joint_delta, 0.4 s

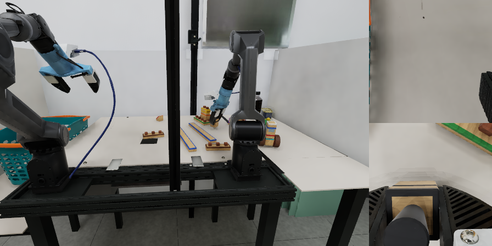R joints -10 105 -67 21 48 -70, 380 -287 40, 22 22 -95, 74 -67 1, 31. L joints 10 42 -47 -16 60 20, 222 273 231, 67 -9 -74, -11 -99 3, 94. Camera -494 -54 318, 95 -8 -31, -9 -100 0

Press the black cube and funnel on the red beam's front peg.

R410413548481511594469 L500500500500500500501
